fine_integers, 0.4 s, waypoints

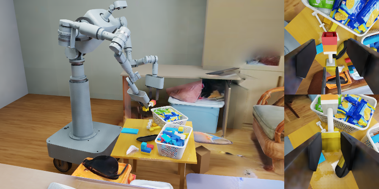R 408 -52 236, 18 57 -80, 95 -32 -1, 31. L 444 46 275, -2 -4 -100, 95 -32 -1, 57. Camera 1004 -1737 983, -32 88 -34, 94 34 0
40816,-5197,23633,-21744,-15550,-7088,3117,44443,4575,27482,25378,18199,-637,5660

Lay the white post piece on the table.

40776,-5198,23626,-21729,-15557,-7080,2016,44261,4390,26159,25181,18213,-741,5620
